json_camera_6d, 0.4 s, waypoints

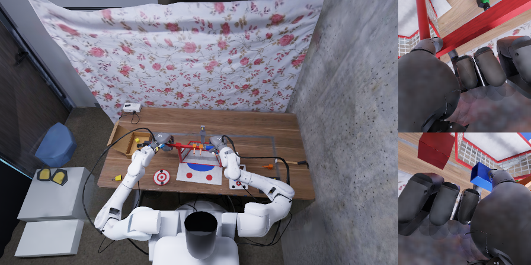R 69 99 1366, -21 46 86, -19 85 -50, 16, tips -37 -149 233, -38 -174 234, -13 -139 139, 5 -144 129, 24 -149 124. L -170 83 1389, 28 42 86, -5 -89 45, 9, tips -50 159 220, -51 177 222, -25 148 130, -6 152 122, 13 163 111. Camera 1426, -1 -57 -82
{"right": {"position": [0.069, 0.099, 1.366], "rotation": [0.958, 0.272, 0.093, -0.192, 0.847, -0.496], "gripper": 0.016, "thumb": [-0.037, -0.149, 0.233], "index": [-0.038, -0.174, 0.234], "middle": [-0.013, -0.139, 0.139], "ring": [0.005, -0.144, 0.129], "little": [0.024, -0.149, 0.124]}, "left": {"position": [-0.170, 0.083, 1.389], "rotation": [-0.959, 0.174, 0.225, -0.055, -0.889, 0.455], "gripper": 0.009, "thumb": [-0.050, 0.159, 0.220], "index": [-0.051, 0.177, 0.222], "middle": [-0.025, 0.148, 0.130], "ring": [-0.006, 0.152, 0.122], "little": [0.013, 0.163, 0.111]}}

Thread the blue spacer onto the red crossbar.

{"right": {"position": [0.061, 0.101, 1.368], "rotation": [0.955, 0.273, 0.117, -0.176, 0.838, -0.517], "gripper": 0.000, "thumb": [-0.037, -0.149, 0.233], "index": [-0.038, -0.174, 0.234], "middle": [-0.013, -0.139, 0.139], "ring": [0.005, -0.144, 0.129], "little": [0.024, -0.149, 0.124]}, "left": {"position": [-0.170, 0.083, 1.389], "rotation": [-0.959, 0.175, 0.225, -0.055, -0.888, 0.456], "gripper": 0.000, "thumb": [-0.050, 0.158, 0.220], "index": [-0.051, 0.176, 0.222], "middle": [-0.025, 0.148, 0.130], "ring": [-0.006, 0.152, 0.122], "little": [0.013, 0.163, 0.111]}}
